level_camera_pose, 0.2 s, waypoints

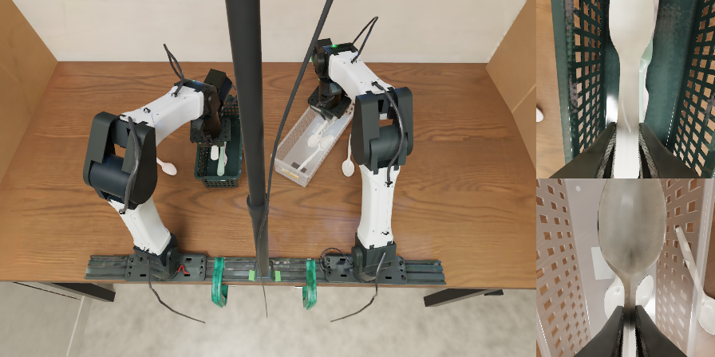R 171 737 604, 13 99 12, 80 -3 -60, 10. L -159 744 518, -4 98 19, 100 3 5, 18. Camera 838, -1 88 48, 100 1 0
R543684401513599512580497440010 L460686380496598519600503505018

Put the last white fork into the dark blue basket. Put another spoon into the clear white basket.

R540690401510599512582499443000 L463692378499599516600501501000
